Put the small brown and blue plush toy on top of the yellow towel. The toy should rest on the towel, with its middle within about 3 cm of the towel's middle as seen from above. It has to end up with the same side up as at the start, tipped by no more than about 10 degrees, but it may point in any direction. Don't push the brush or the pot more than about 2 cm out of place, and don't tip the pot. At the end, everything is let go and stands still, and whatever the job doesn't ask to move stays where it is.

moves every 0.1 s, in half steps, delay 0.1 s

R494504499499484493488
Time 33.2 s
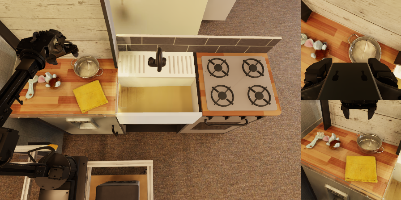C570 R436639333488593536410505457056

R492508493496468486488
R476514494493450480493
R468520492491440475500
R453530490489434474500
R444534490490432476500
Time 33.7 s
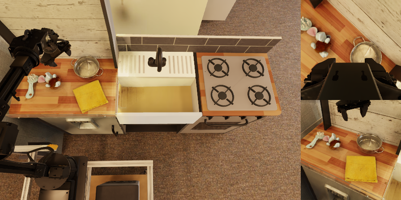C570 R429641333490595530436517425045

R436540488489432478500
R434546487487432479500
R438548489486432481500
R447550489486432481500
R460548489486432483500
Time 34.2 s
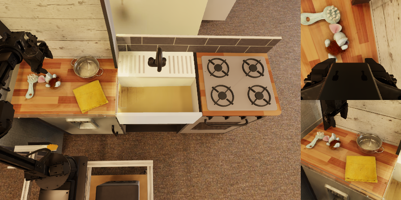C570 R413651331492598518491517402045

R469546490485430485500
R482542490484442487500
R490538492487450491500
R497532494490468492500
R501524494494484494500
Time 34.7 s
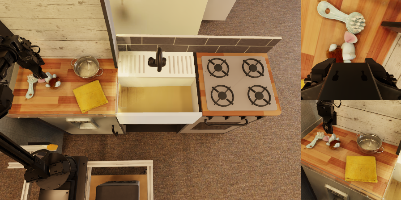C570 R408660330494600506537508407045

R502514496496490495500
R506506497497496496500
R505504498
R504502497
R505502496
R505502496
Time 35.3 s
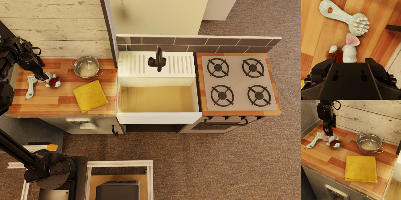C570 R408661330495600505540507408045

R502502496
hold
hold
R505510498498496499500
R510520499
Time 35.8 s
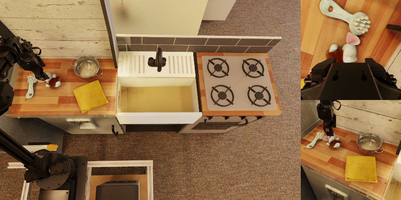C570 R408662330495600505542506409045

R510528499
R509528500
R506526501
R506522501
R504516500500500500494
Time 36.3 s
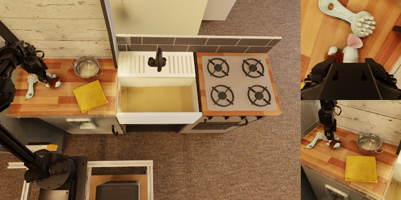C570 R408667330496600504543505410045

R504512500500500500494
R504506500500500500488
R504504500500500500488
R504502500500502500488
R504502502500502500488
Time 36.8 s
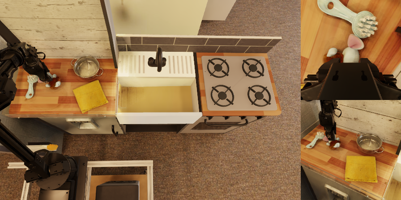C570 R408668329496600503544505410027

R504502502500502500488
R504502502500502500488
R502500501500500500490
R502500501500500500491
R502500501500500500494
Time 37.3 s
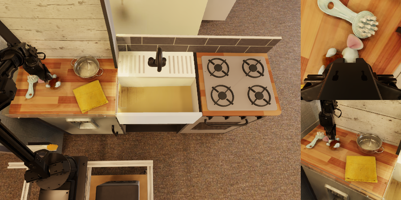C570 R408669329496600503544505410017

R502492501500500500494
R501484503500500500504
R504466502
R508456502
R533458491
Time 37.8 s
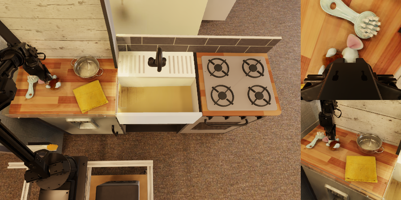C570 R409667328497600500545502410017

R554454484
R582468472
R598482463
R603490463502506501500
R604492464503506499500
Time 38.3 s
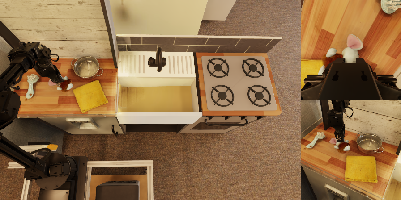C570 R428661322496600500546502411017

R593498469503506499500
R582504472
R559514480
R544520486
R523522492
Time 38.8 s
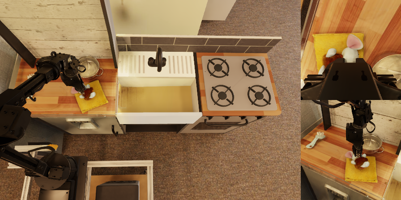C570 R445663317497600503544504411017

R511520497
R504516497
R502514496
R503506499
hold
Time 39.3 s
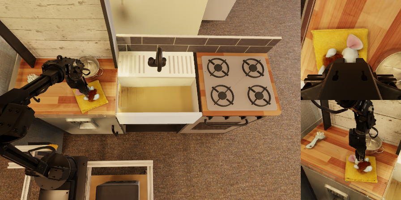C570 R446666317497600504544505410017

hold
hold
R501500498500500500514
R501500498500500500512
R500500500500500500507
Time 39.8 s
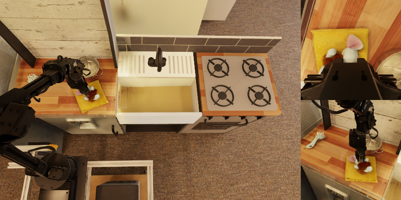C570 R446666317497600504544505410028

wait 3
R501492503
R502484505
R501470507500500500506
R502460505500500500506
R502454505502500501526
R501448507504500500523
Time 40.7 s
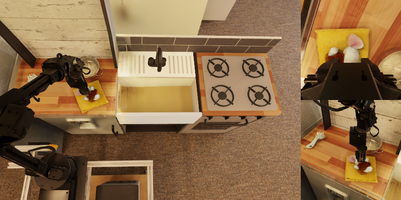C570 R446662316496600501544503410043

R498458499502502501513
R495468493
R497482494
R496492498
R497496501
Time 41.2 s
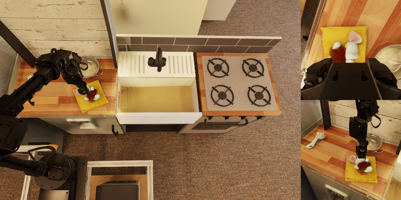C570 R447656316497600503544504410055

R497496501
R498494499
R499496497
R498496499
hold
hold
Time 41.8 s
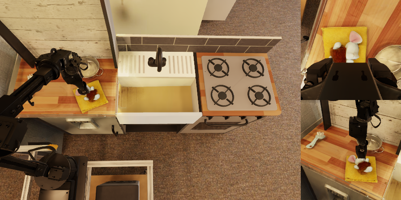C570 R447656316497600502544503410055

hold
hold
hold
hold
hold
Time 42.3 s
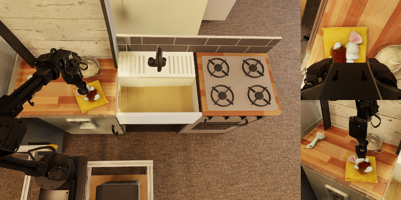C570 R447656316497600502544503410055

hold
hold
hold
hold
hold
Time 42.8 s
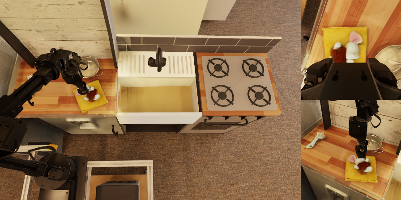C570 R447656316497600502544503410055

done
